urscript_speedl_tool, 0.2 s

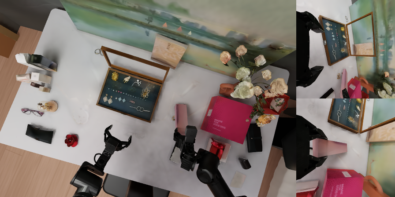R 187 1037 -112, 4 87 49, 99 3 -13, 59. L -140 1005 -98, 39 60 70, 87 3 -50, 107. Camera 1171, 0 100 7, 100 0 0

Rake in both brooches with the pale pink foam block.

speedl(in_tool([-0.101, 0.002, -0.050, 0.03, -0.01, -0.03]), a=5) # right
rq_move(207) # right
speedl(in_tool([0.000, 0.000, 0.000, 0.00, 0.00, 0.00]), a=5) # left
rq_move(0) # left
